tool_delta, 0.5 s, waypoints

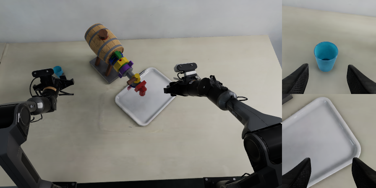R 141 748 399, -34 82 47, 93 23 28, 58. L -380 792 476, -15 51 85, 98 0 18, 55. Camera 857, 0 90 44, 100 0 0

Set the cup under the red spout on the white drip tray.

R500500500500500500499 L499496552504501497501
